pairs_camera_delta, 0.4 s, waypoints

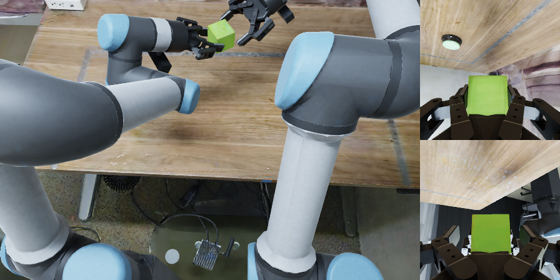R 57 -293 885, -77 59 26, 47 79 -40, 85. L 8 -267 874, 77 -13 63, -47 -79 40, 50. Camera 914, 0 -45 -89

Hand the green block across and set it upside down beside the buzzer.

R: position x=-5 y=+2 z=-2 rotation rx=+0.3 ry=+0.0 rz=+0.0 | L: position x=+0 y=+0 z=+0 grip=-40
